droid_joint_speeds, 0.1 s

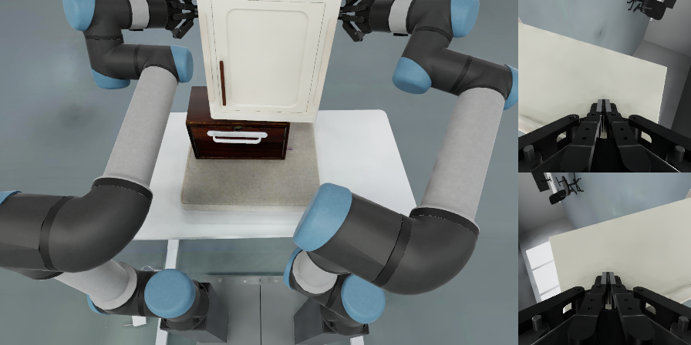R joints -208 -94 87 -116 -27 59, 609 -164 607, 63 68 -37, -52 1 -85, 1. L joints -183 -88 87 -149 -132 -92, 614 193 601, 62 -69 -37, 51 0 86, 1. Camera -146 23 1050, 53 1 -85, 2 -100 1

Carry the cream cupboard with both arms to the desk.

[-0.25, -0.01, -0.11, 0.57, 0.12, -0.51, 0.99, -0.25, -0.04, 0.03, -0.05, 0.19, -0.12, 1.00]
